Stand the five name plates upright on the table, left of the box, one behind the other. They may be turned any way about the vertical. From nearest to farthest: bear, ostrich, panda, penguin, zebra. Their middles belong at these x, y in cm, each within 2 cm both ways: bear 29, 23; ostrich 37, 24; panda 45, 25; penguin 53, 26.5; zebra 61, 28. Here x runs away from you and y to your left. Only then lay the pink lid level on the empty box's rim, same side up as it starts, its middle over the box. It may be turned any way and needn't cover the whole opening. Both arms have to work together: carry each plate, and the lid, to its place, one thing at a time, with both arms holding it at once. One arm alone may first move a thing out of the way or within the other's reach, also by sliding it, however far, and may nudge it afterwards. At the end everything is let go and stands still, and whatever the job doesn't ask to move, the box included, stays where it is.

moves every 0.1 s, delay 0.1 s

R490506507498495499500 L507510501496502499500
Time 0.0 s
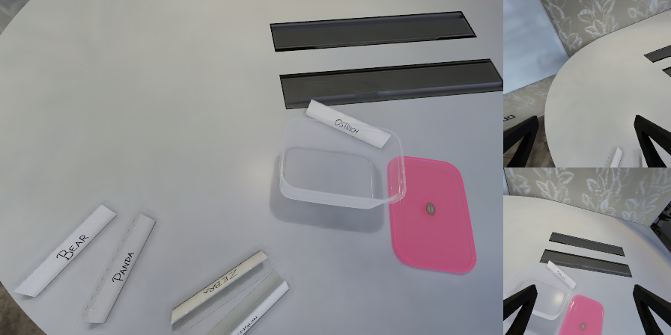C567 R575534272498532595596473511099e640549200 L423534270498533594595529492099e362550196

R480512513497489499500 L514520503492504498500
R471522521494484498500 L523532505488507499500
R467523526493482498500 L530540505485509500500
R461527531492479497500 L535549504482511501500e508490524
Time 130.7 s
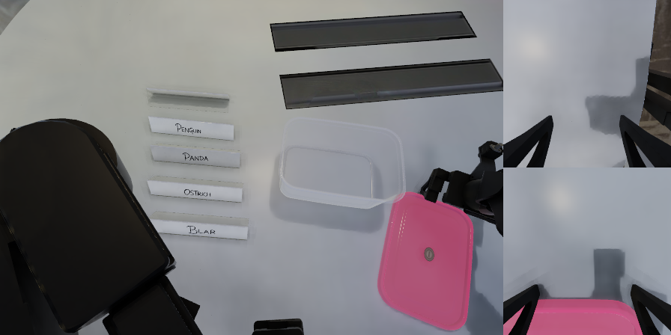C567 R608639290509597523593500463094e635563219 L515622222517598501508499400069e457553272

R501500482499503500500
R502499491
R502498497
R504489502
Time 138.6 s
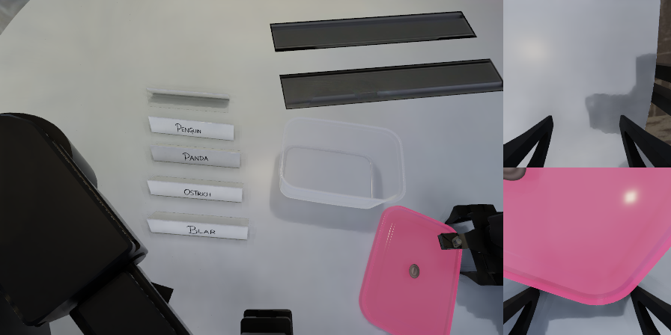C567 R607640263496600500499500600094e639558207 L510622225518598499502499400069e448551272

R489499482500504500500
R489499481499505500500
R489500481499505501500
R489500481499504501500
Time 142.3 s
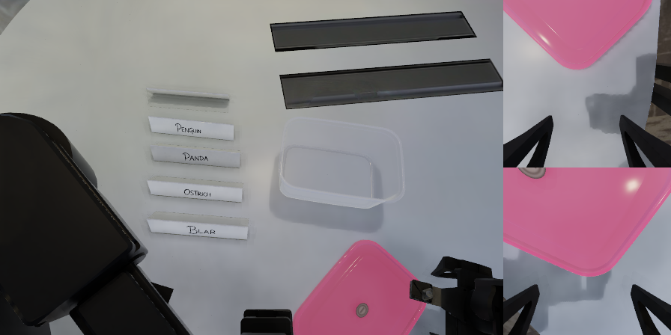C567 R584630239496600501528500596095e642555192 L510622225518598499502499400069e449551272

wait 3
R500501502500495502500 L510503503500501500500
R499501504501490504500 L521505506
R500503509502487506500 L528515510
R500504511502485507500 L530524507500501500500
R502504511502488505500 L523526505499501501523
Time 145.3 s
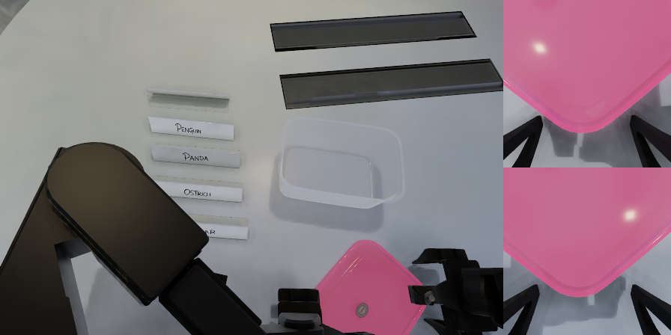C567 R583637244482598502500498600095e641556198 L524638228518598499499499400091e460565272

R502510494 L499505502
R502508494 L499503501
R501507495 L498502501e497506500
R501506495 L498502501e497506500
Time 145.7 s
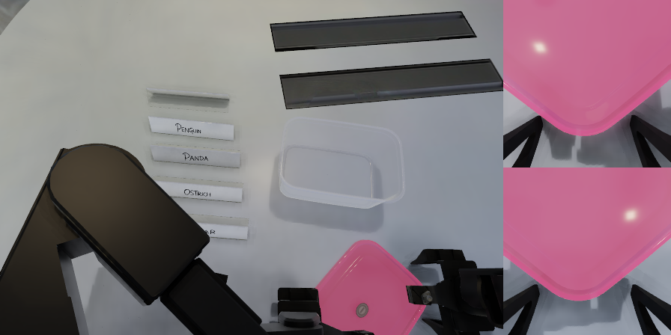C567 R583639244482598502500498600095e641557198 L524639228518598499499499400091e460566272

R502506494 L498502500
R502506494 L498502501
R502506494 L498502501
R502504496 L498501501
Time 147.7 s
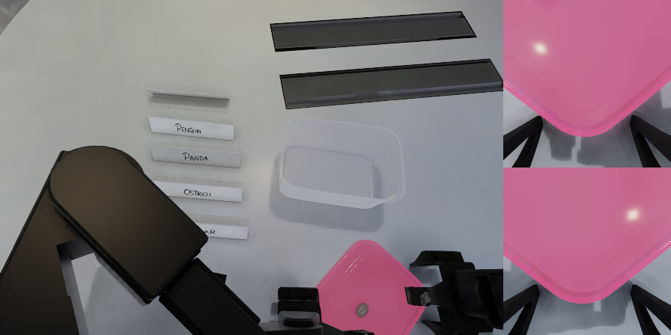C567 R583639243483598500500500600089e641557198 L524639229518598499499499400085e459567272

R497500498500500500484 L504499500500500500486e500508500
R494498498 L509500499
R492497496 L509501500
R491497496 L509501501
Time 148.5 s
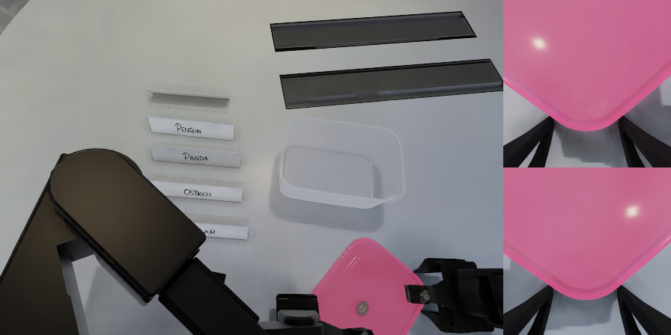C567 R584639243485599501502499600066e641557198 L523639229515599499500499400067e458569272

R491489496500498510500 L509493501501500491500e490511500
R491486497501498517500 L510489500501500483500
R491483497501498520500 L510485500500500478500
R490483498501498519500 L509481501501500478500
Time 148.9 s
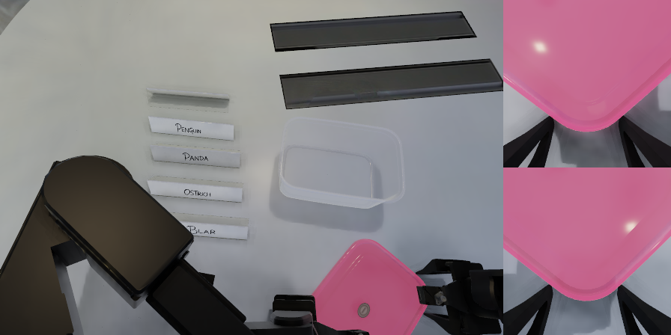C567 R584637243471596500503501600067e641556194 L524639228526597498500498400067e452573272

R491483499501499519500 L509479502501500478500
R491484498501498519500 L510479501501500479500
R491488498501498512500 L510483502501500486500
R491492497500498505500 L509487501501500493500
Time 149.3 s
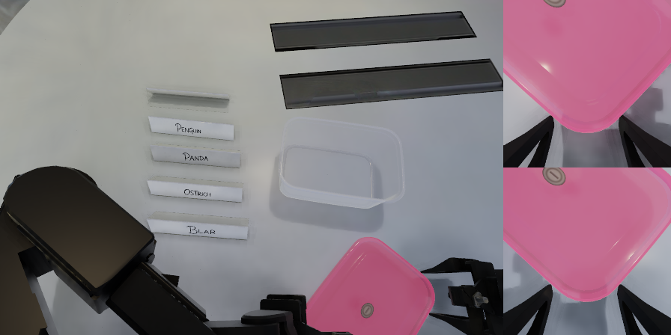C567 R583633243450587501503500600067e642555190 L524635229548588498500498400067e441577271

R491493496500498503500 L509489501502500495500
R490493496500498503500 L508490501502501495500
R490493496500498503500 L508490501502501496500
R490493496501498503500 L508490501502501496500
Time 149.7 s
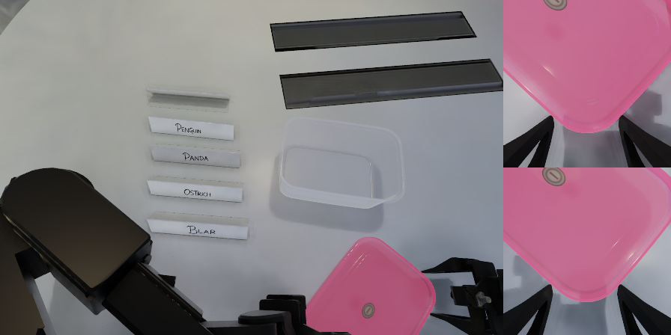C567 R584633243450586501503501600067e642555189 L524635228549587498501497400067e439578271

R490493496501498503500 L508490501502501496500
R491494496501498503500 L508491501502501496500
R490494497500497503500 L508492501502501496500
R491495497500497502500 L508492501502501496500
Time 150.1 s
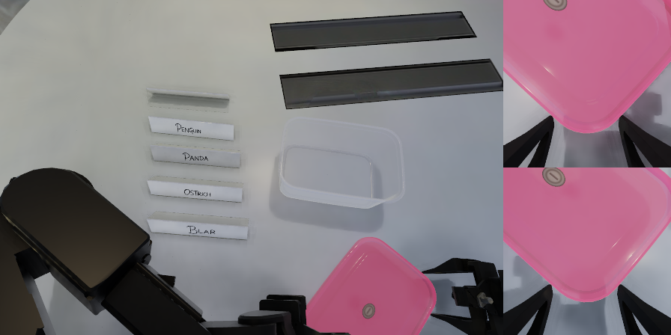C567 R584633243449586501503500600067e642555189 L524634228550587498500497400067e439578271

R490495497500497502500 L508492501502500497500
R490495497500498503500 L507492501502500497500
R490495497501497503500 L507492501502501497500
R490495497500497503500 L507493501502501497500
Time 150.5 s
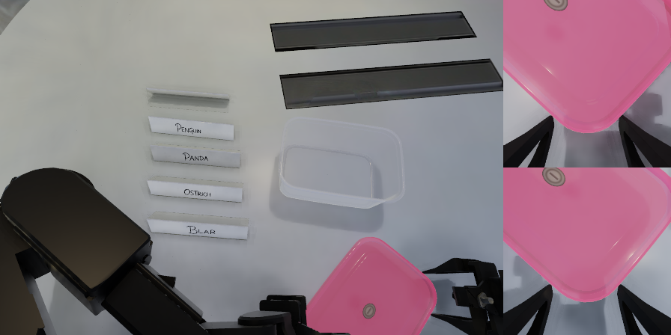C567 R584633243449586501503500600067e642554189 L524634228550587498501498400067e439578271

R491495497500498502500 L508493501501501496500
R490495497500498502500 L508493501501501496500
R490495497500497503500 L507493502502500497500
R490495497501497503500 L507493503502500497500
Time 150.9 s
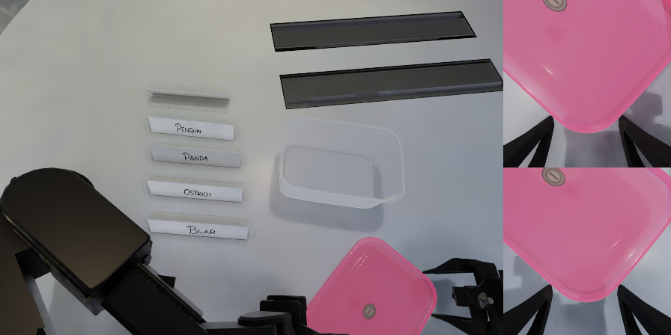C567 R584633243449586501503501600067e642554189 L525634228550587498500498400067e439578271

R490495497501498503500 L507493502502501497500
R490495497500498502500 L507493502502501497500
R491495497500498502500 L507493502502501497500
R490495497500497502500 L507493502501500497500
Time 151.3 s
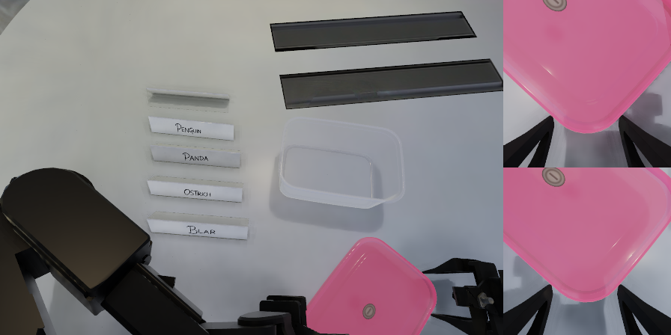C567 R584633243449586501503501600067e642554189 L524634228550587498500498400067e439578271

R490495497501497502500 L507493502501500497500
R490491498501497503500 L507489503502501497500
R490487499501498503500 L507484504502501497500
R490480500501498503500 L507479505501501497500
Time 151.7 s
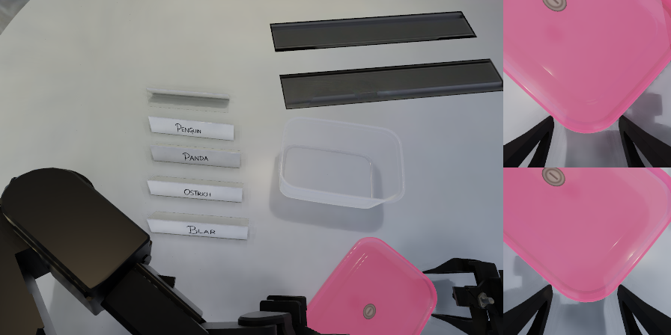C567 R584632243449586501503501600067e642554189 L524634228550587498500497400067e439577271

R489477501501498503500 L507474507502501496500
R490474503501498503500 L507470509503501496500
R490473502501498503500 L507468509503501496500
R490472503502499502500 L507466510503501495500
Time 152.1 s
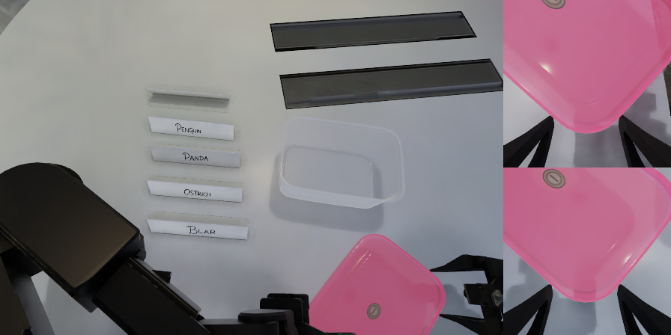C567 R583625244449586501504502600067e642554187 L524628229549587496500496400067e437573271

R490472502502499503500 L507466509503501495500
R490473502502498503500 L506467510503501496500
R490474503501498503500 L507468510503502496500
R490475505501499503500 L507469514503501496500
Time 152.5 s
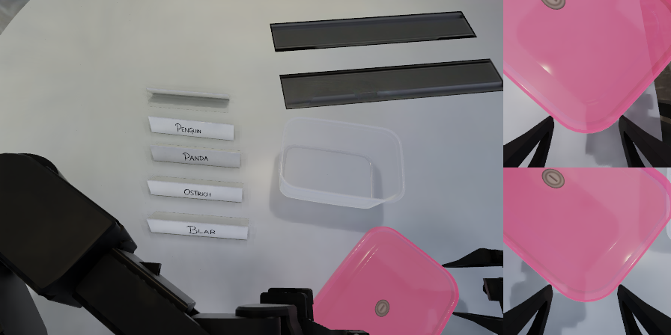C567 R583616245449586502505501600067e642554186 L524618231549587495498496400067e434567271

R490475506502499502500 L507471515503501496500
R490475510502499502500 L506472520503501496500e488487497
R488475513502499502500 L505472524503501497500
R488481516502500502500 L505477528502500497500
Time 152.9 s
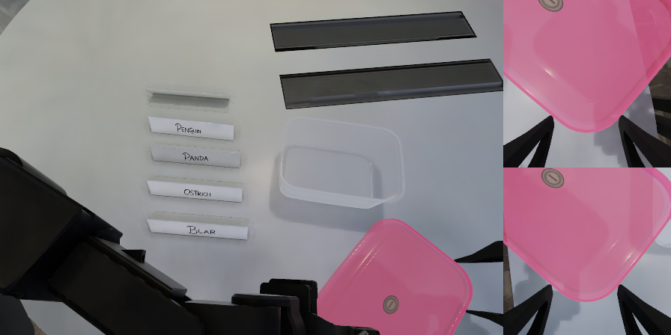C567 R582608248449586502507502600067e642554186 L523610235550586494494496400067e429563270

R489484516502500502500 L505481529503500497500
R489489516502500502500 L505487529502500497500
R488491517502500503500 L504490529502500498500
R488493517 L504491530502500498500
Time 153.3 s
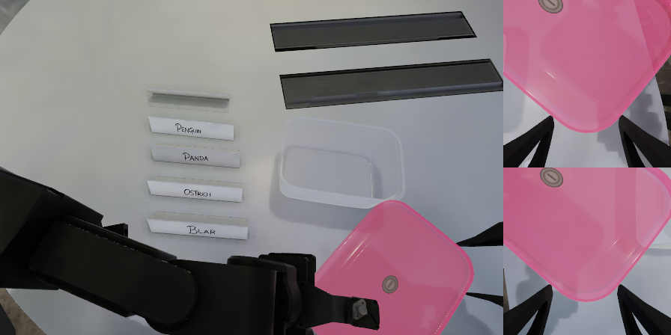C567 R581605254449586504511501599067e642554190 L522606243550586493490497401067e423560268

R488493518502500502500 L504492531502500498500
R488493520 L504491532501500497500
R488493520501499502500 L505491532501500497500
R488493523501500502500 L505491533501500498500
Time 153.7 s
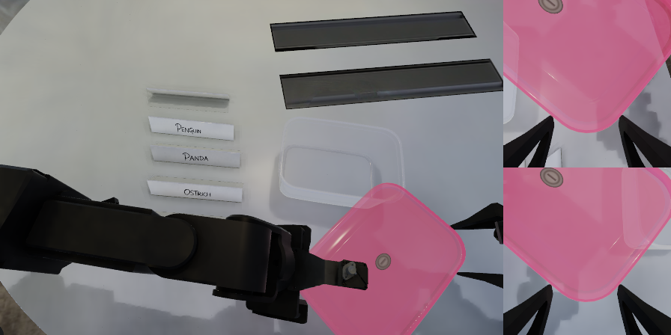C567 R581605261449586506515501599067e641554195 L521606252550586491486497401067e419560267

R487493523 L504491533
R487493523502499502500 L504491534502500498500
R487493524502500502500 L504491535
R488493525 L505491535501500498500
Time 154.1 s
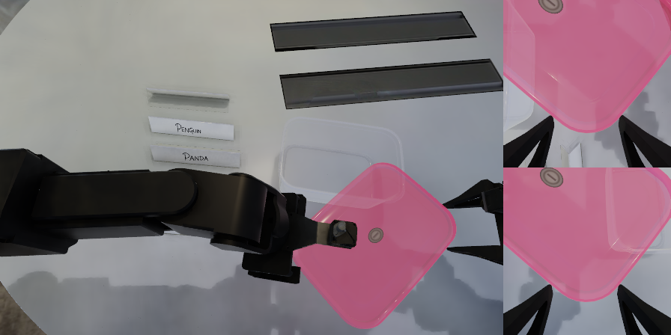C567 R580605269450586508518501598067e640554203 L519606263550586489483497401067e418559266

R488493526501500502500 L505490536501500498500
R488493527 L505490536501500498500
R489493526501500502500 L506490535
R490494526 L507490534501500498500
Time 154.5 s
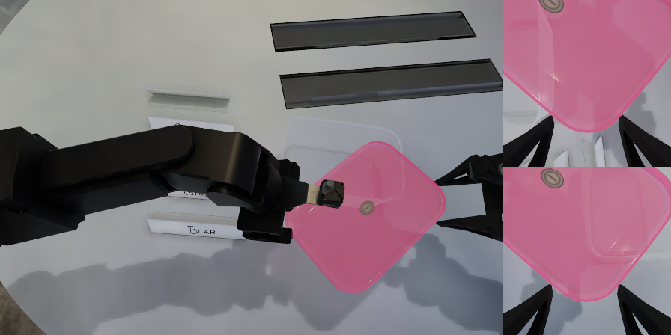C567 R578605279449586510521501598067e637555211 L518606275550586488481498402067e418559266

R490494525501500502500 L508490533501501498500
R490494524 L508490532
R490494523501500501500 L507490531501500498500
R489495523 L507491529501501498500
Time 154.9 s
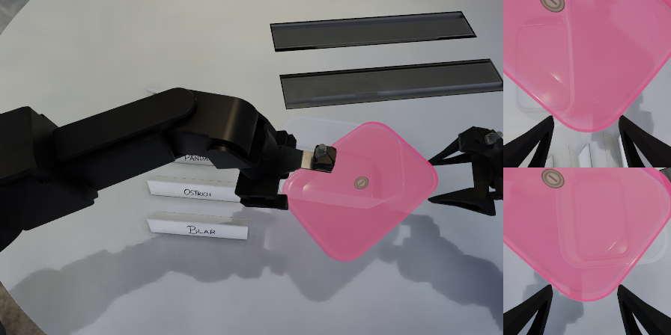C567 R578605289450586511523501597067e634555219 L517607286550586487479498402067e421559267

R489495523501499501500 L507492530
R490497523501500501500 L508493528501500498500
R490499522 L508494527501501498500
R491501520 L509496524
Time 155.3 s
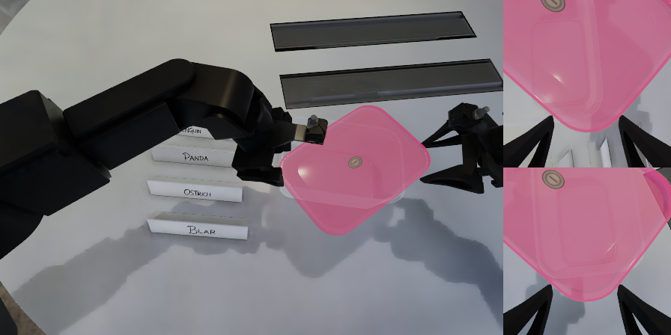C567 R576604298450585513526501597067e631555226 L516607296550585486477497403067e425559269

R491504517501499501500 L509498522502500499500
R491502510 L509497513
R491508504 L509500506
R491511502 L510504501
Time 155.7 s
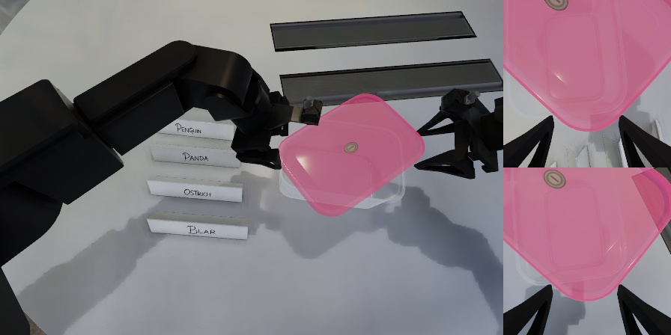C567 R576605303449585515527500596067e629555230 L515608304550586487477499403067e429559270

R491513500 L510506499
R490509500 L511507498
R490504501 L510502498
R490504501 L511501497
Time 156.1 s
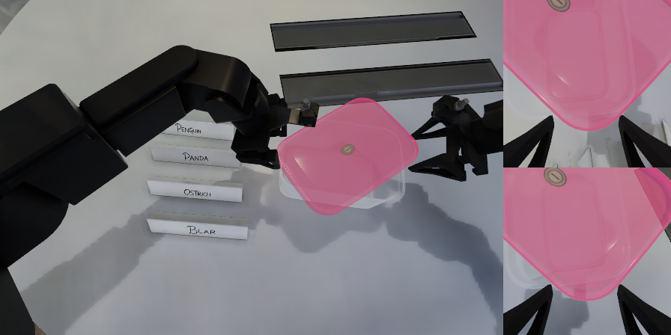C567 R576610304450585514527500596067e628557231 L515611305550586488477499403067e430561270

R491505500 L511502496
R490507499 L511504496
R490507499 L511504496
R490503499 L511500496
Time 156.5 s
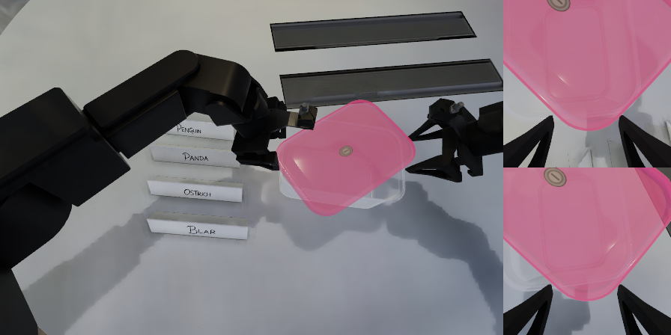C567 R576612304450585514527500596067e628558231 L515614305550586488477499403067e430562270

R490500500 L511497496
R490499500 L511496496
R490499500 L511496496
R491499500 L511496496
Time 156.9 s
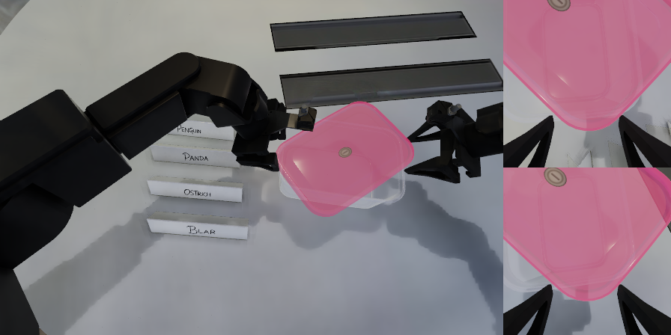C567 R576613304450585514527500596067e628559231 L515614305550586488477499403067e430563270

R490499499 L509496497
R489499499 L509496497
R489499499 L508496497
R489499499 L507497497
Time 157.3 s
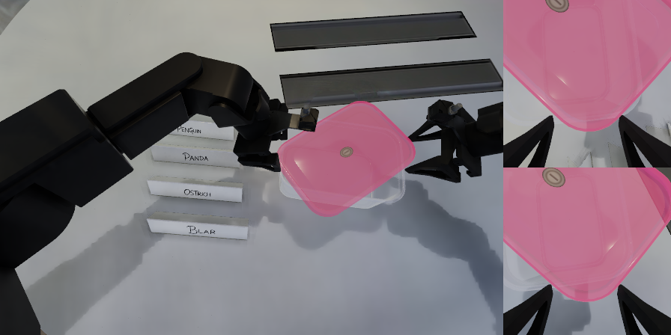C567 R577613304450585515528500596067e628559231 L516614305550585487477499403067e431563270

R489500499 L507497497
R489500498 L507497497
R489499498 L507497497
R489500498 L507497497
R489500498 L507497497
R489500498 L507496497
R489500498 L507496497
R489500498 L507497497
R489500498 L507497497
R493500498 L503497497
R497500498 L499497497
R501499498 L495496497
R504499499 L491496499
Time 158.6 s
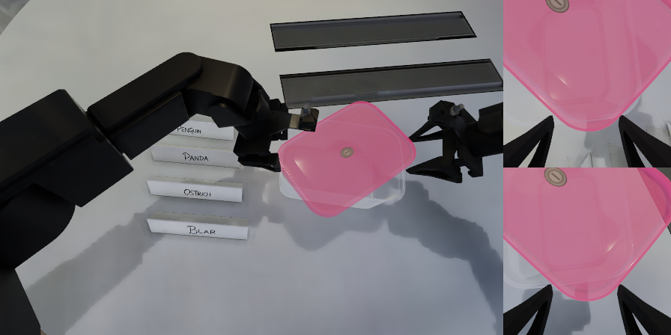C567 R577613304449585514526500597067e628559231 L516614305551585487477499403067e430563270

R508495498 L487494496
R513492498 L485491493
R520484495 L480485490
R526478492501503499500 L476479489
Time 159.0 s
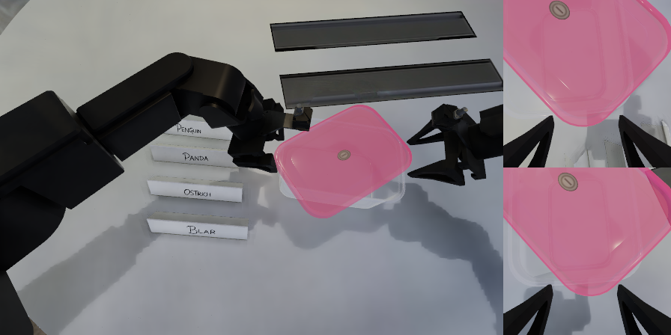C567 R576611301447584510521501598066e629558231 L513612303553584486477498403067e427562269

R531471489501505499500 L476471486
R529470485500504499500 L477468482501502502500
R523471484501502498514 L480470480501503502513
R520472485501502499514 L482473482502502502513
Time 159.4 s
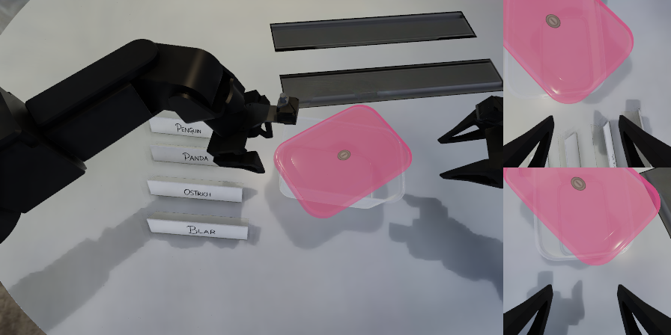C567 R584601297447584512523501597069e632553225 L507601298554583486477498403069e419556266

R515484490501502499508 L487486488501501502508
R511495497501503499500 L490496493502502502500
R508501498 L493502496
R508501498 L494502497
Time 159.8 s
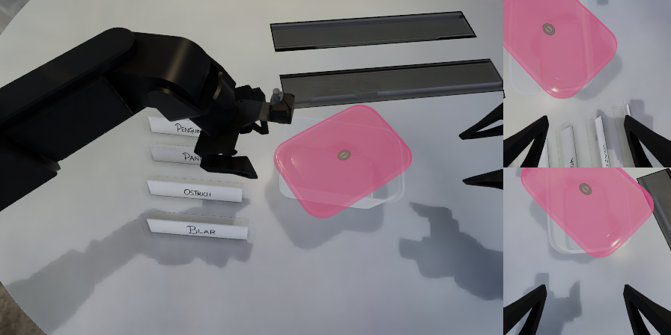C567 R586595294447584512523500597079e633551221 L505595295554583487477499403078e415552264

R509501499 L493502498
R509501499 L493502498
R508500500 L494501498
R505499501 L496499500
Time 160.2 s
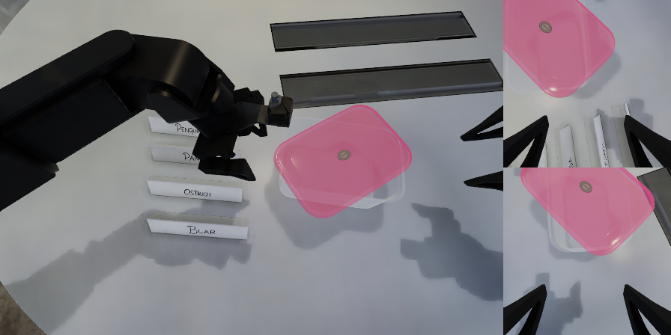C567 R587595294447584512524500597079e633551220 L504596295553584486476499403078e414552264

R502499501 L499499500
hold
hold
hold
